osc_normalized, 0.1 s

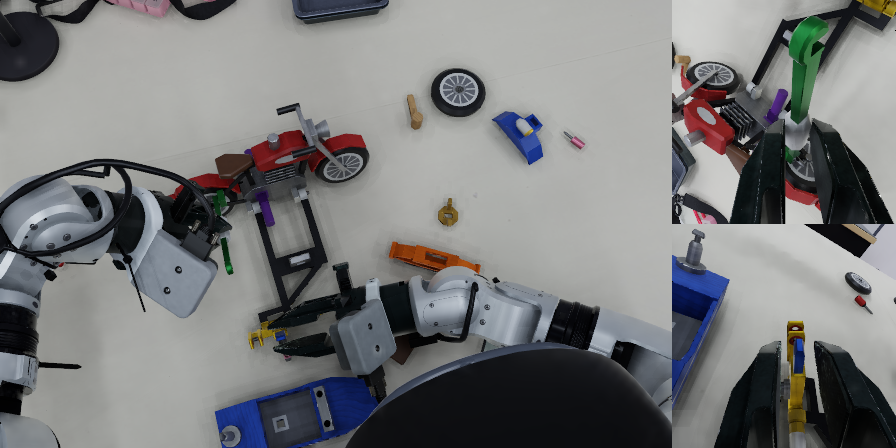R 203 71 50, 10 97 -23, 89 2 45, 18. L 303 104 100, 3 -61 -79, -46 70 -55, 13. Camera 76 54 684, 33 -10 -94, -28 -96 0

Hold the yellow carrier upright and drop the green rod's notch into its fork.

[0.004, 0.000, -0.005, 0.000, 0.000, 0.000, 0.53, 0.000, 0.000, 0.000, 0.000, 0.000, 0.000, 1.00]
